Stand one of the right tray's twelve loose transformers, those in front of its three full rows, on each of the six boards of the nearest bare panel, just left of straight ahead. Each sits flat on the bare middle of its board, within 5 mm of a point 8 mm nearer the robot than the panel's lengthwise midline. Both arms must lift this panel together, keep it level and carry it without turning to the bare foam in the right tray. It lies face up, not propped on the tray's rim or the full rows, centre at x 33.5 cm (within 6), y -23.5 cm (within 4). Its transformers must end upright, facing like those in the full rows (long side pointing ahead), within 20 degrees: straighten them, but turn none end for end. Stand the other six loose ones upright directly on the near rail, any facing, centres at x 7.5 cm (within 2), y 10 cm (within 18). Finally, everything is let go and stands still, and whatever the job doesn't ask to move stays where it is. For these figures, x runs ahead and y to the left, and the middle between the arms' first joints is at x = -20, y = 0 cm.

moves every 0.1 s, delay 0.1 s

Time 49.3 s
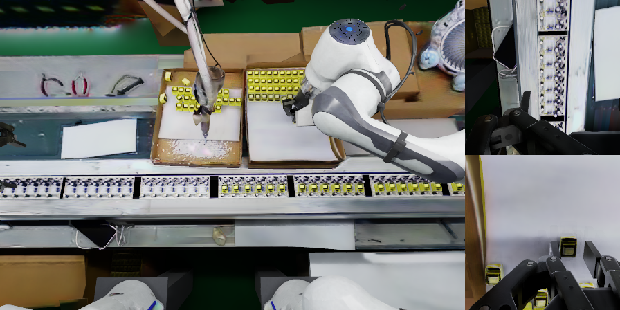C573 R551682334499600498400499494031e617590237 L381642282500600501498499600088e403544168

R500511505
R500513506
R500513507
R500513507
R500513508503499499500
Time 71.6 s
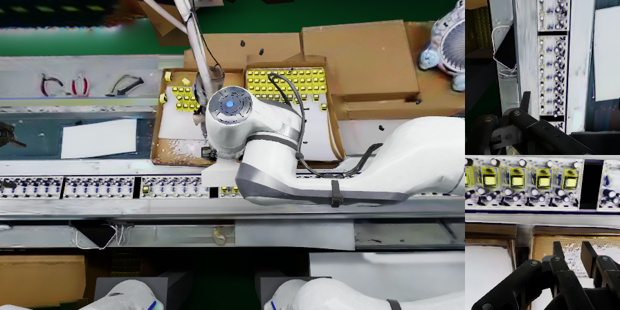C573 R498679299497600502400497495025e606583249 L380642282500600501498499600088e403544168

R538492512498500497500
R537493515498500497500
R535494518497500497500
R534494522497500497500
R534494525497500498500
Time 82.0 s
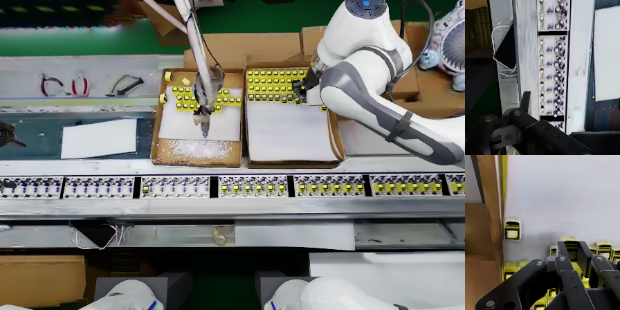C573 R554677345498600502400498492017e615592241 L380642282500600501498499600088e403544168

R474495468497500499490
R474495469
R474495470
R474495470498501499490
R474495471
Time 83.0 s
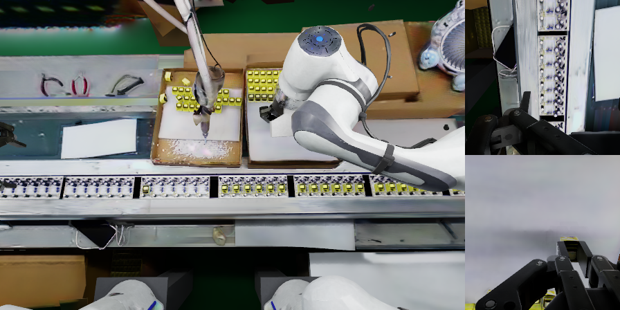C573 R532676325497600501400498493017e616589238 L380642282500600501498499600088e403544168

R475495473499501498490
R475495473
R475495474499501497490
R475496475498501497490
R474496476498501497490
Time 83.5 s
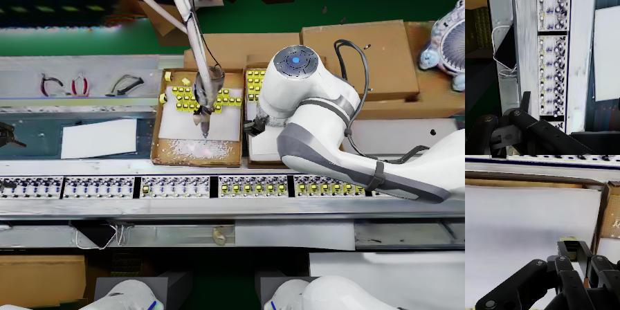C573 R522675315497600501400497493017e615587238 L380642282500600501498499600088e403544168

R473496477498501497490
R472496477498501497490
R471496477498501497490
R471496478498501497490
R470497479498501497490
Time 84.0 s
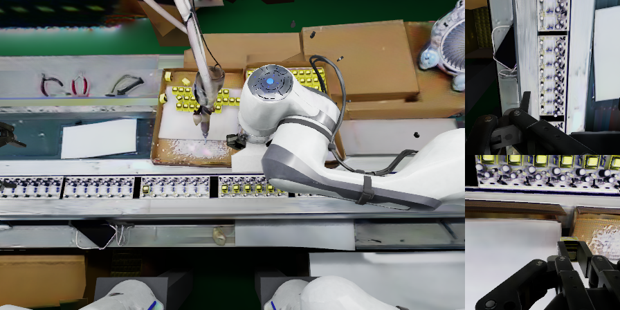C573 R511675305497600501400497494017e613586240 L380642282500600501498499600088e403544168

R469498481498501497490
R468498484499501497490
R467499487499501497490
R466500490499501497490
R462501491499502497490
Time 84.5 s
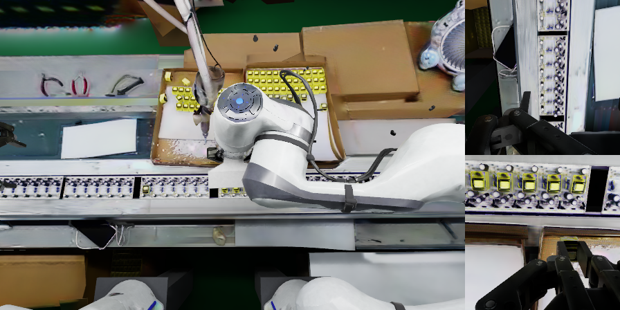C573 R499675297496600501400497494017e608584246 L380642282500600501498499600088e403544168

R458503492499502497490
R455505492498502496490
R466504498498501496490
R468504502499501496490
R469503505499502497490
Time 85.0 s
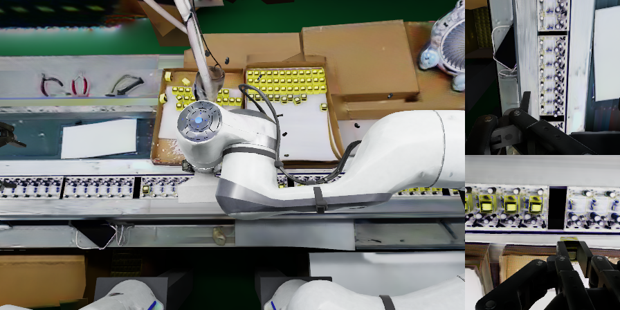C573 R485677289497600501400497495017e599583256 L380642282500600501498499600088e403544168

R467503504499502497490
R464503502499502497490
R461503502499502497490
R460503502499502497490
R460504502500502497490
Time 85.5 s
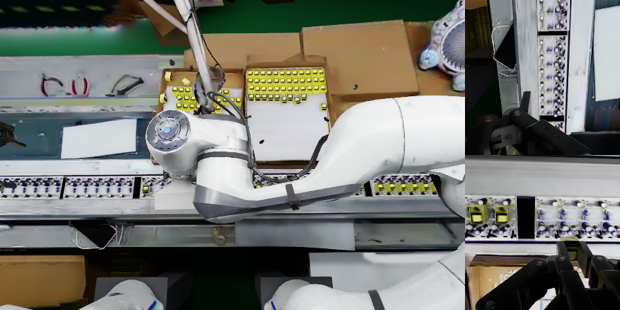C573 R472678285497600500400497495017e590583264 L380642282500600501498499600088e403544168

R460504502500502496490
R461503502500502496490
R460503503500502496490
R460502503500502497490
R460502503500502497490
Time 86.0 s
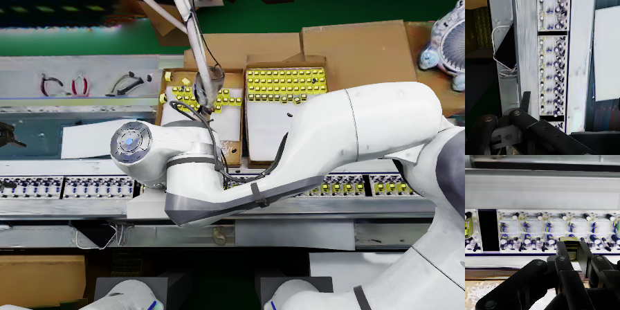C573 R458680281497600500400497496017e577584271 L380642282500600501498499600088e403544168

R462504503500502497490
R465505503500502497490
R471508505500502497490
R476511506500502497490
R483513508
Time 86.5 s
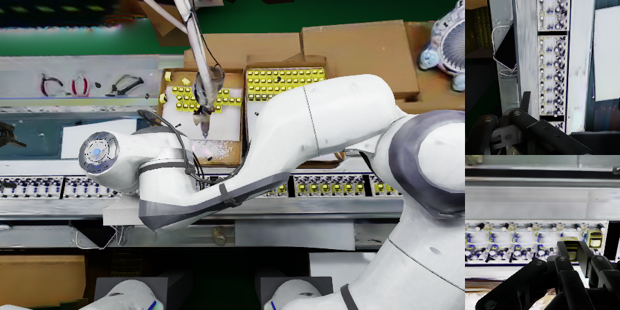C573 R447682277498600499400498497017e565584275 L380642282500600501498499600088e403544168

R489515510
R492511511
R494510512
R494509512
R494508512
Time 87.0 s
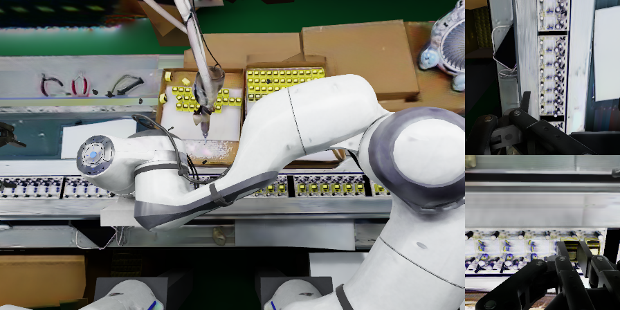C573 R445687276499600498400499497017e561585276 L380642282500600501498499600088e403544168

R493508512
R493509512
R493509512
R492509511
R492508511
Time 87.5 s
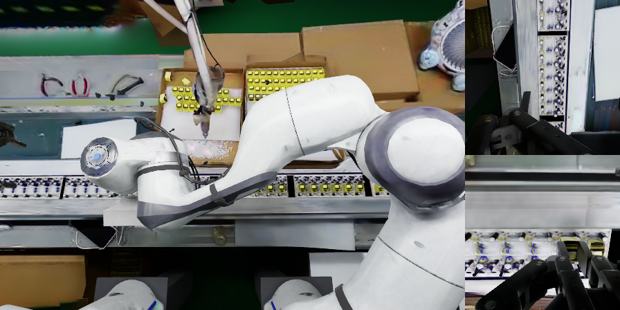C573 R445689277499600498400499497017e560586277 L380642282500600501498499600088e403544168

R492507511
R492505511
R492504511
R492504511
R492503511
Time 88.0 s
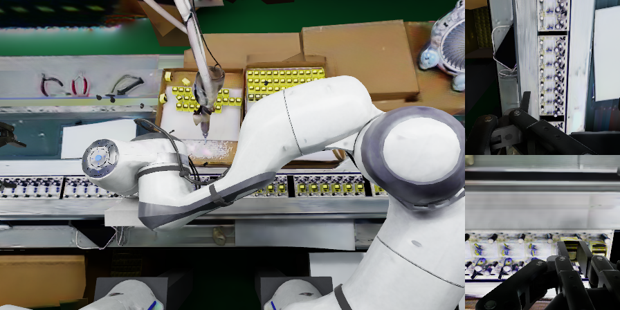C573 R445691277499600498400499498017e559586277 L380642282500600501498499600088e403544168

R493503509
R495501506
R498500503
R501499502
R504499501
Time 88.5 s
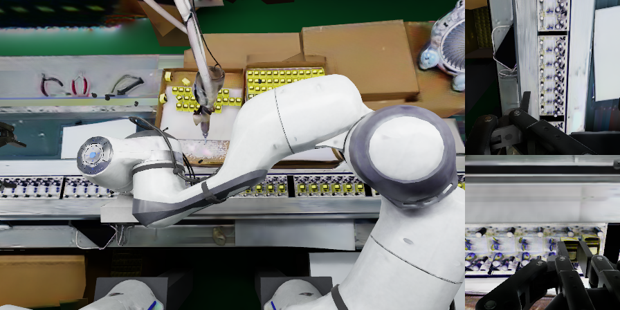C573 R442692279499600499400499498017e556587278 L380642282500600501498499600088e403544168

R505499500
R505499500
R504499500
R504499500
R504499499
R503499499
R503499498
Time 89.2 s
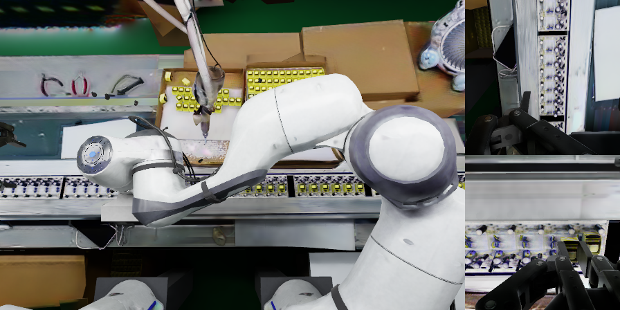C573 R442692280500600500400500498017e556586277 L380642282500600501498499600088e403544168

R502500497
R502500496
R501500496
R501499497
hold
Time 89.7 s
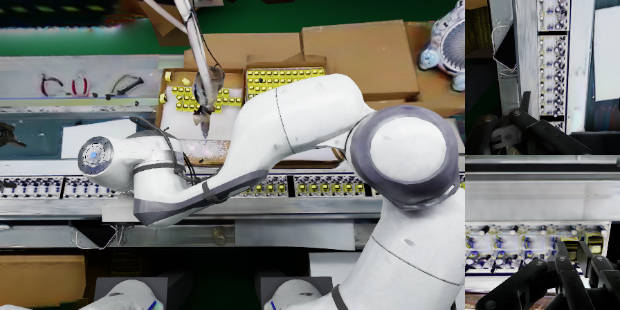C573 R443692280500600500400500498017e557586277 L380642282500600501498499600088e403544168

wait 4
R499499500
hold
R499501501
R498502502
R498504502
R498505502
R498507502
R498509502
R498510502
R497512502
R497511502
R497510502
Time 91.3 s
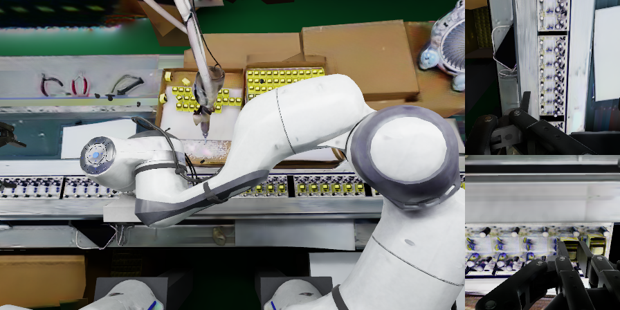C573 R444693279500600499400500499017e557586277 L380642282500600501498499600088e403544168

R497509502
R498507502
R499507502
R500507502
R500507502
R500506502
R499506502
R499506502
R499506502
R498505502
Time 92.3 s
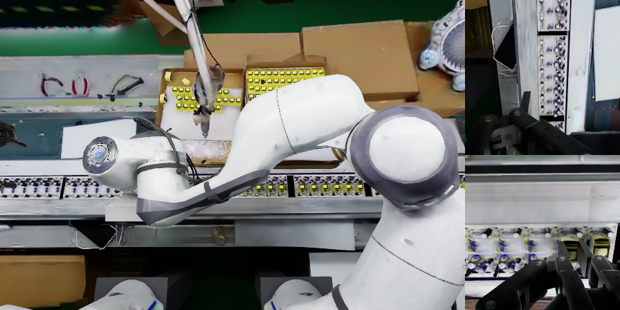C573 R444694280500600499400500499017e557586277 L380642282500600501498499600088e403544168

R498504501
R498504501
R499504500
R499504500
R499504500
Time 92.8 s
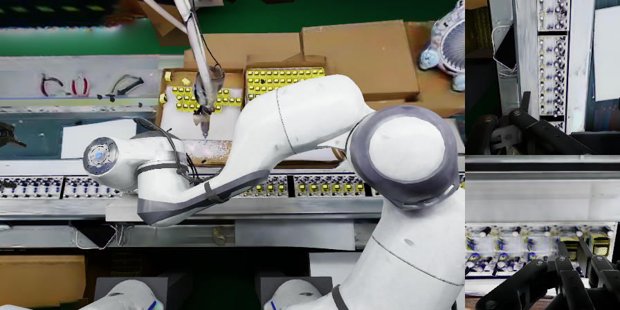C573 R444694280500600500400500498017e557586277 L380642282500600501498499600088e403544168

R499504500
R498503499
R497499498
R496496499
R496496500
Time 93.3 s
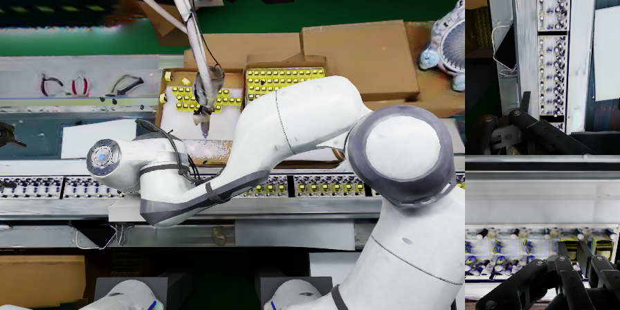C573 R445696280500600500400500498017e557587278 L380642282500600501498499600088e403544168

R496496500
R497496500
R498497501
R499498501
R501499502
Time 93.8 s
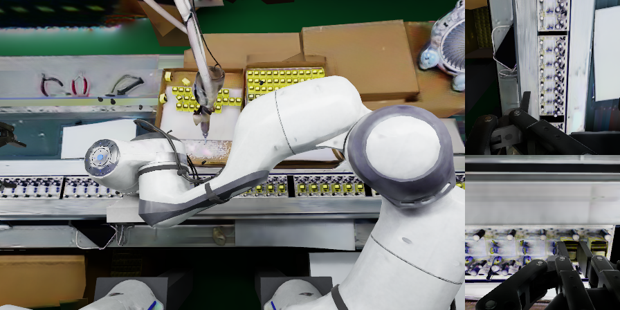C573 R444695280499600500400499498017e557587278 L380642282500600501498499600088e403544168

hold
hold
hold
R502500499
hold
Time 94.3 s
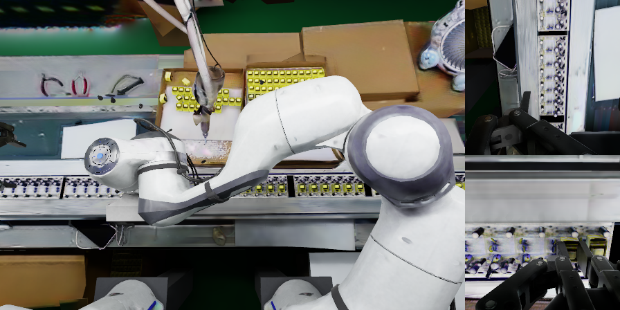C573 R444695280499600500400499498017e557587278 L380642282500600501498499600088e403544168

hold
R501499500
hold
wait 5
R501500500500500500514
R501500500500500500508
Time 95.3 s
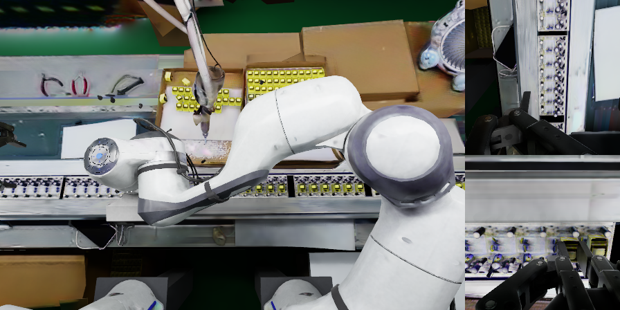C573 R444695280500600500400500498017e557587278 L380642282500600501498499600088e403544168

R501500500500500500508
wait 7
R501498499
R501497499
R501492500
R501489500
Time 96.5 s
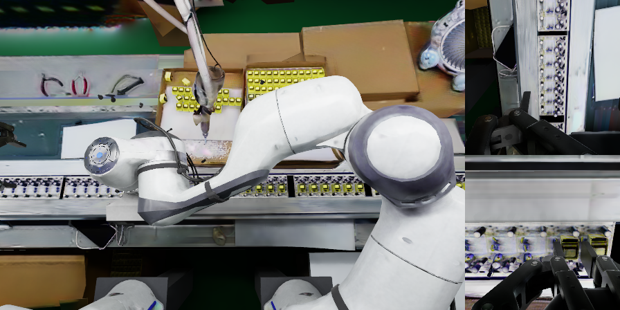C573 R444695280500600500400500498025e557587278 L380642282500600501498499600088e403544168

R501483500
R502479501
R506478502
R510479503
R518482505
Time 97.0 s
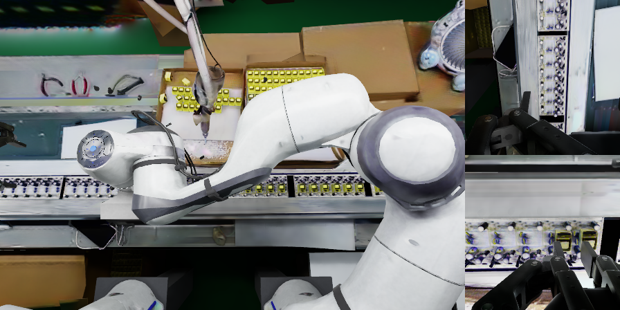C573 R443688280499600498400499498025e559586277 L380642282500600501498499600088e403544168

R525485505
R534489506
R540492507503499498500
R544494508503499498500
R546494508503499498500
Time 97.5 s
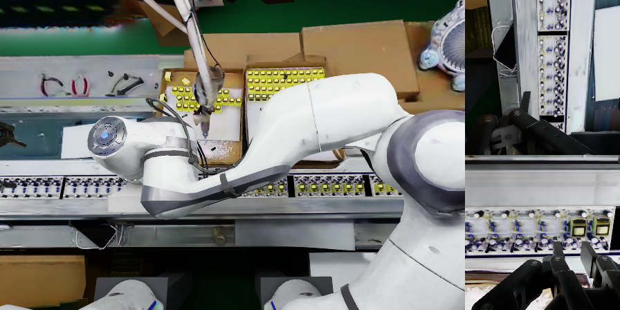C573 R450684284498600497400498498025e567585275 L380642282500600501498499600088e403544168

R546494508503500498500
R545494508503500498500
R544494508503500498500
R544494507503499497500
R544494507503499497500
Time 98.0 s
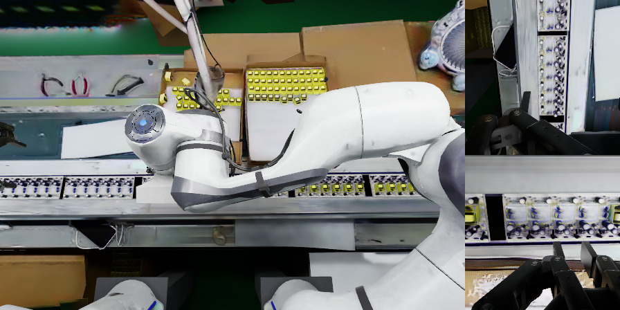C573 R465682288497600497400497498025e581584269 L380642282500600501498499600088e403544168

R544494507503500497500
R543495507503500497500
R543495507503500497500
R543495507503500497500
R543495507503500497500
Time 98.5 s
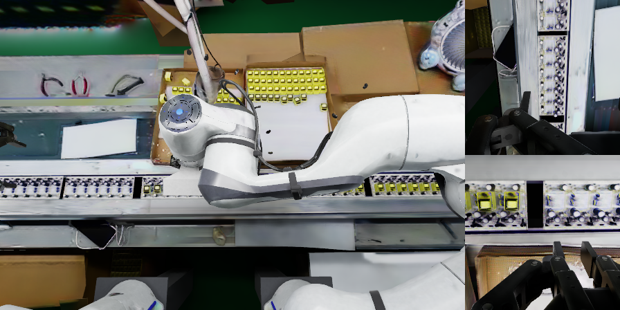C573 R479680293497600498400497498025e593583261 L380642282500600501498499600088e403544168

R543495507502500497500
R543495507502499497500
R542495507502499497500
R541495507502499497500
R540495507502497497500
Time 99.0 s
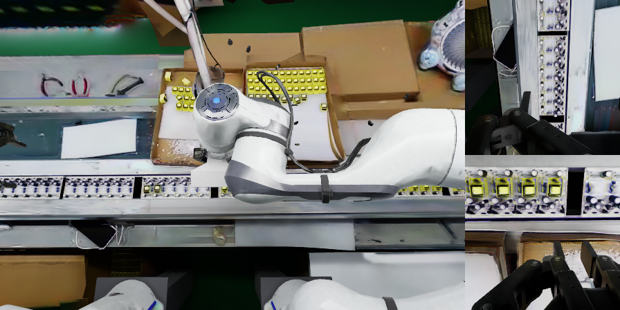C573 R494678297497600498400497498025e603582252 L380642282500600501498499600088e403544168

R539496508502495497500
R538497510502491498500
R537498512501488498500
R536499514501484498500
R534499516501482499500
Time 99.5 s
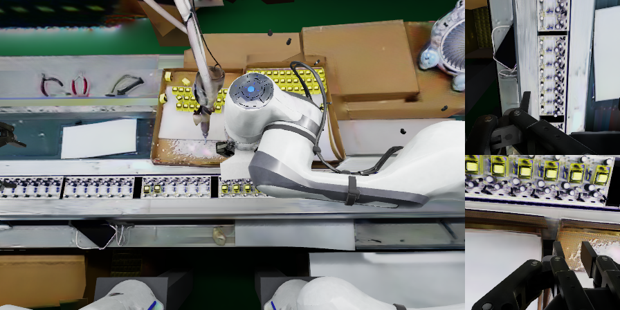C573 R508677302498600499401498488025e610582243 L380642282500600501498499600088e403544168

R533499519501480499500
R532498522501479500500
R531499524501479500500
R531500524501479500500
R530501524501479501500
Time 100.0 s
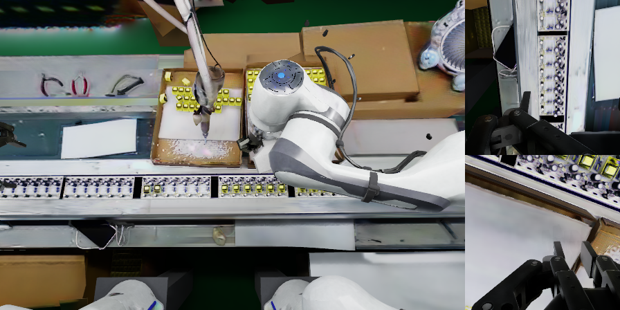C573 R521677308500600499408500462025e614582237 L380642282500600501498499600088e403544168

R531502525501478501500
R531503525501478501500
R532504526501479500500
R532505526501479500500
R532506527501479500500
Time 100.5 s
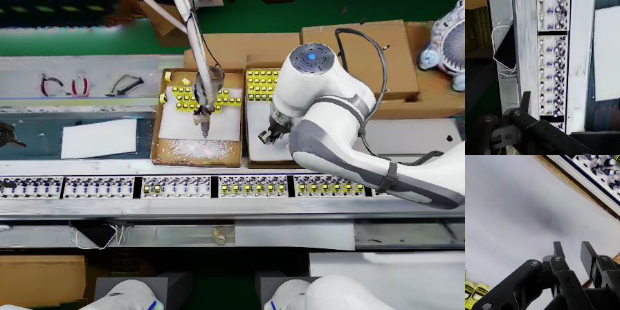C573 R533676316499600499422499437025e617585233 L380642282500600501498499600088e403544168

R533506527501478500500
R533506528502478500500
R533506528502478500500
R534506528502479500500
R534507528502479499500
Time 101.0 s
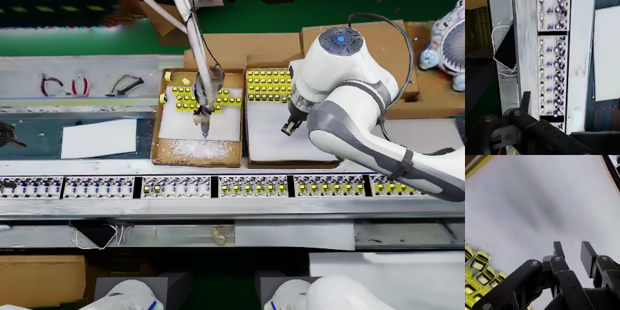C573 R545675323498600498444497417025e618588232 L380642282500600501498499600088e403544168

R535507528502478499500
R535507528502478499500
R535507528502478499500
R535507528502479498500
R535507528502479498500
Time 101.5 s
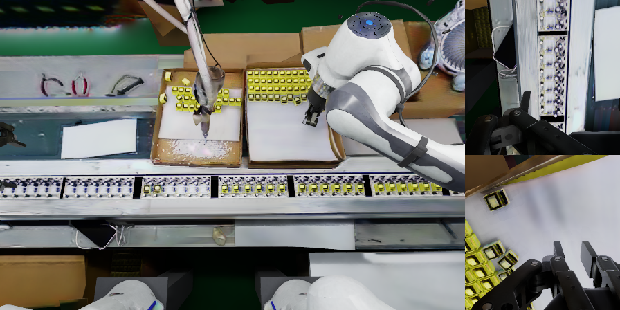C573 R557675331498600498470497405025e620591231 L380642282500600501498499600088e403544168

R533508527502480498500
R530509526502482498500
R523509523502486498500
R518510522501489498500
R514510521501491497500
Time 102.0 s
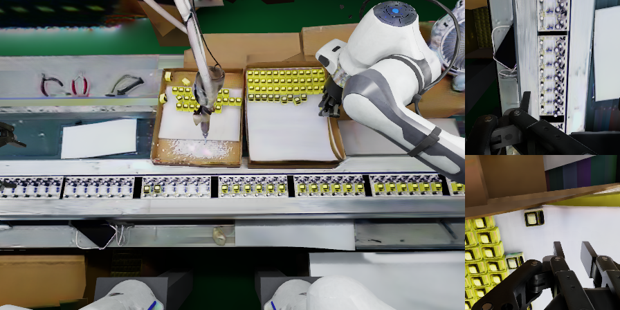C573 R568675338497600498493498400025e620593232 L380642282500600501498499600088e403544168

R512510520501492497500
R510510519501494497500
R509511518501495497500
R508511517501496497500
R507512516501497497500
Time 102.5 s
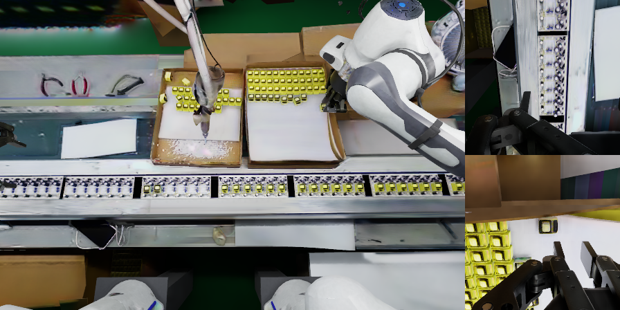C573 R571676341497600498502498400025e620595234 L380642282500600501498499600088e403544168

R506512515501498497500
R505511514501499497500
R504510513501499496500
R504509511501500496500
R503509510501500496500
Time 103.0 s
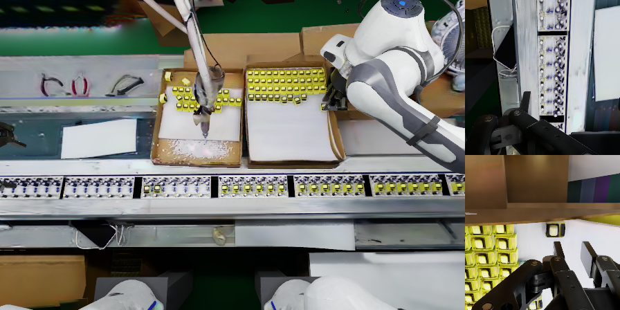C573 R572677343497600498504498400025e619596235 L380642282500600501498499600088e403544168

R504508509501500497500
R504508509501500497500
R503507507
R501505505
R500503503
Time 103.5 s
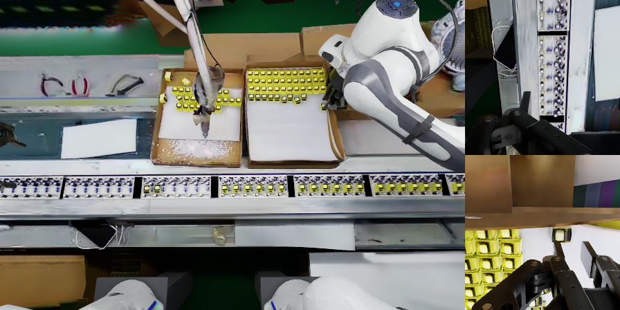C573 R572679346499600499505499400025e619597237 L380642282500600501498499600088e403544168

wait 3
R500498499
R500499498
R500499498
R500499498
R500499498
R500499498
R500499498
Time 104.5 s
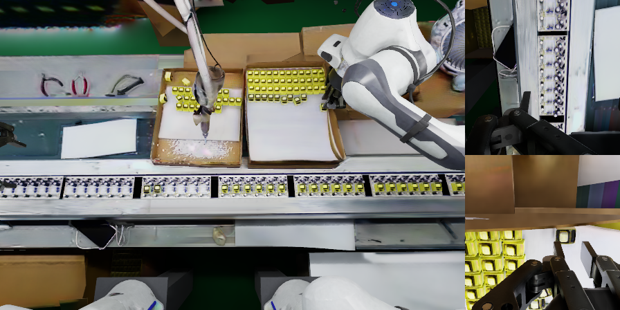C573 R572680346499600499504499400025e619598238 L380642282500600501498499600088e403544168

R500500499500499499517
R501501499500498499517
R501504500500497499515
R501508500500496500500
R501512500500496500500
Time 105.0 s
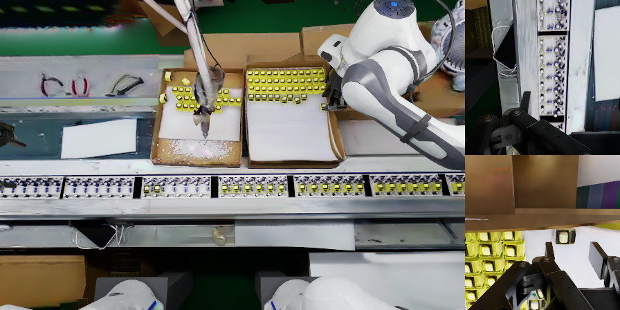C573 R573680346500600499504499400042e619598238 L380642282500600501498499600088e403544168

R500515500500496500500
R499514501501496500500
R497514502501496501500
R495513503501496501500
R495513504501496502500
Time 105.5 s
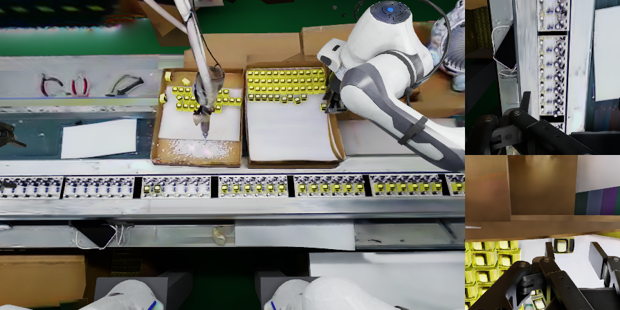C573 R574683345501600498504498400042e619598238 L380642282500600501498499600088e403544168

R495512504502496502500
R495512505502497502500
R495510505502497502500
R495509504502497502500
R495507504502497501500
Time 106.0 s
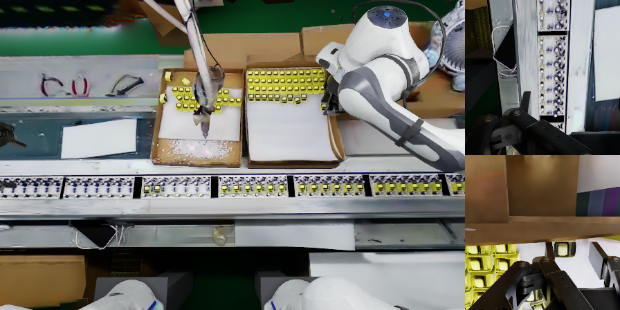C573 R574686345501600498505498400042e619600238 L380642282500600501498499600088e403544168

R495506504502497501500
R495505504502497501500
R495505504501497501500
R496504503501497501500
R498503502
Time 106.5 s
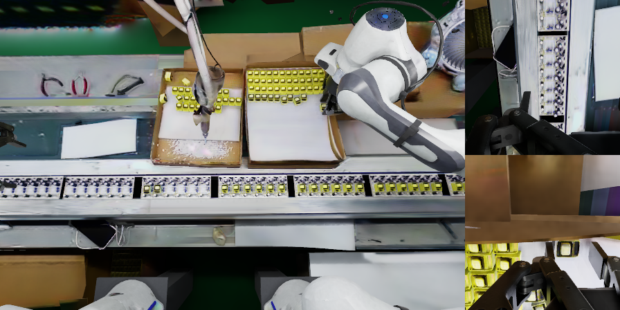C573 R573687346500600499506499400042e619600238 L380642282500600501498499600088e403544168

R499501501
hold
hold
hold
hold
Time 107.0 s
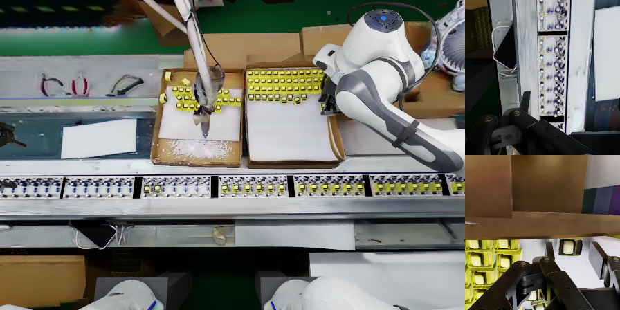C573 R573687346500600499508499400042e619600238 L380642282500600501498499600088e403544168

R501499500500500500460
R501499500500500500460
R501499500500500500461
R501499500500500500476
R501499500500500500476
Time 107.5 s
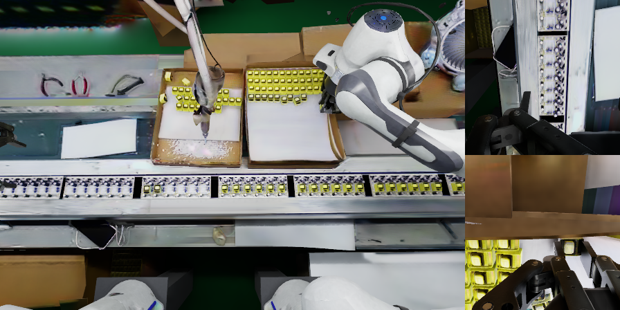C573 R573687346500600499508499400024e619600238 L380642282500600501498499600088e403544168

R501499500500500500476
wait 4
R501498500
R500496500
R500492500
R500488500
R500482499
R500478498
R498476494
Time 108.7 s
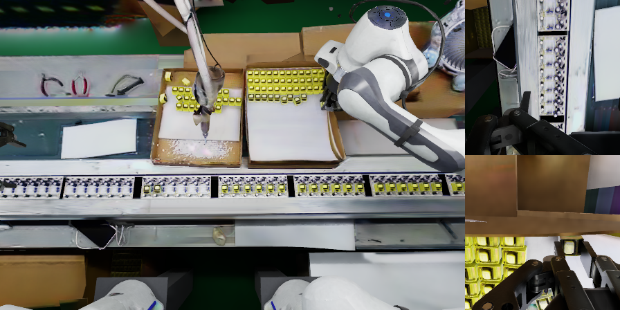C573 R573685348500600501508501400024e619600238 L380642282500600501498499600088e403544168

R495476490
R489479484497500500490
R484482478496501500490
R478487471496501500490
R474491466496502499490
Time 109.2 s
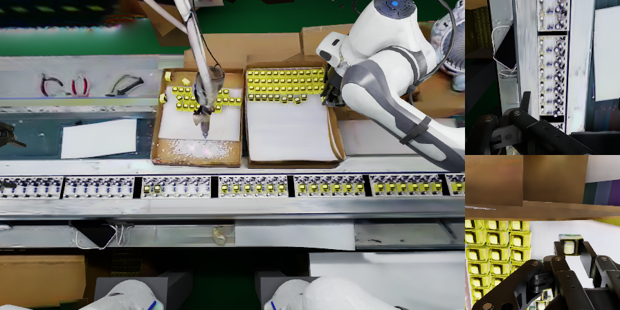C573 R570678347498600503509503400024e619599237 L380642282500600501498499600088e403544168

R471494462496503498490
R469495460496503498490
R469495459497503498490
R469495460497503498490
R470495460497504498490
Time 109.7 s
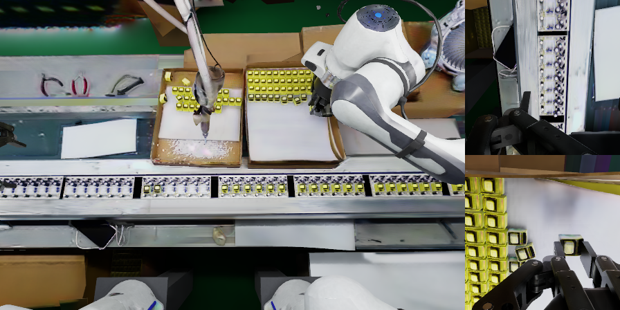C573 R560677338497600502510502401024e620598234 L380642282500600501498499600088e403544168

R471496462497504498490
R471496462497504497490
R471496463497504497490
R470496463498504497490
R471496463498504498490
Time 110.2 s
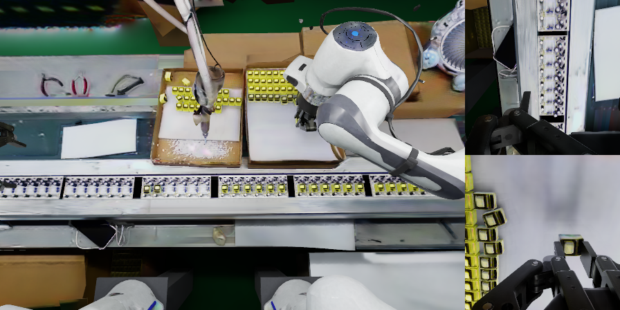C573 R548676327498600501509501400024e621597232 L380642282500600501498499600088e403544168

R472496463498503498490
R472496464498503498490
R472496464498504498490
R472496465498504498490
R472496465498504497490
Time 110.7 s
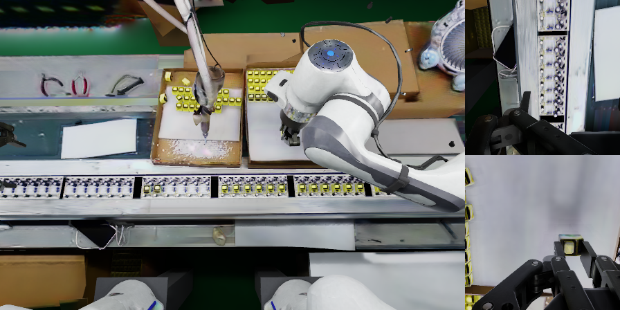C573 R537676317497600501509501400024e621596231 L380642282500600501498499600088e403544168

R472496465498504497490
R472497465498504497490
R471497466498504497490
R470498468498504497490
R469499469498504497490
